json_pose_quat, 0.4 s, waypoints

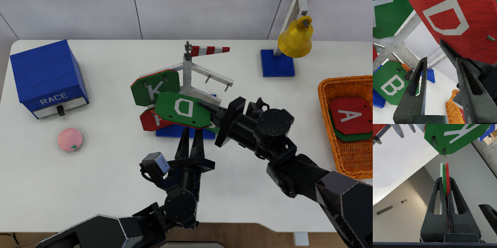R 376 -14 279, 59 79 -16, -56 25 -79, 6. L 317 9 273, 99 -12 2, -10 -67 73, 34. Camera 39 25 1035, 36 0 -93, -1 -100 0
{"right": {"position": [0.376, -0.014, 0.279], "rotation": [0.648, -0.611, 0.455, 0.002], "gripper": 0.006}, "left": {"position": [0.317, 0.009, 0.273], "rotation": [0.326, 0.657, 0.239, 0.636], "gripper": 0.034}}

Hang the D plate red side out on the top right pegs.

{"right": {"position": [0.364, -0.045, 0.236], "rotation": [0.521, -0.559, 0.621, 0.175], "gripper": 0.000}, "left": {"position": [0.326, 0.052, 0.223], "rotation": [0.227, 0.754, 0.086, 0.610], "gripper": 0.036}}
